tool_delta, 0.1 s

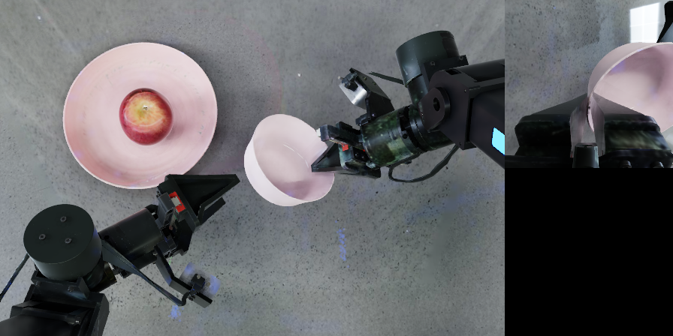R 89 623 142, -66 74 -12, -75 -66 5, 3. L -37 569 97, 82 27 51, 23 -96 15, 85. Camera 719, 0 98 22, 100 0 0

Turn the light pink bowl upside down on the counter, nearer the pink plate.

R500500500500500500497 L498503512501501502500
